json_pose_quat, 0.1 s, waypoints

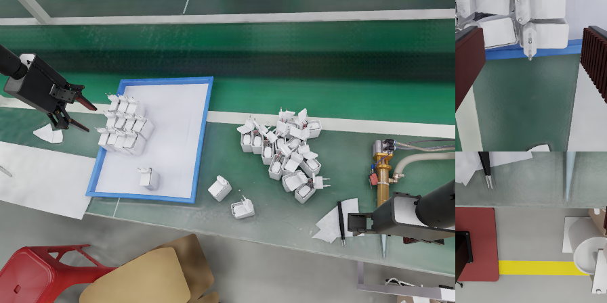R 446 -430 117, 0 3 -100, 0 -100 -3, 86. L 641 319 168, 7 0 -100, -100 3 -7, 58. Camera 330 -252 765, 37 24 -90, 17 -97 -18
{"right": {"position": [0.446, -0.430, 0.117], "rotation": [0.013, -1.000, 0.000, -0.001], "gripper": 0.086}, "left": {"position": [0.641, 0.319, 0.168], "rotation": [0.028, -0.696, 0.717, -0.024], "gripper": 0.058}}

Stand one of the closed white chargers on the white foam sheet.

{"right": {"position": [0.445, -0.429, 0.116], "rotation": [0.013, -1.000, 0.001, 0.000]}, "left": {"position": [0.643, 0.316, 0.149], "rotation": [0.026, -0.700, 0.714, -0.023], "gripper": 0.060}}
